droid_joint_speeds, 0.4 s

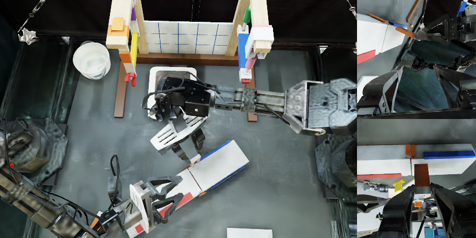R joints -10 40 -33 21 104 46, -15 -9 126, -39 -31 -87, 61 -80 1, 28. L joints -41 16 27 -95 -72 -64, -102 25 159, 60 -75 -27, 47 6 88, 59. Camera -183 23 836, 36 2 -93, 5 -100 0

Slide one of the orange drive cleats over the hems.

[0.01, 0.13, -0.14, 0.01, 0.01, 0.03, 0.76, 0.00, 0.00, 0.00, 0.00, 0.00, 0.00, 0.00]
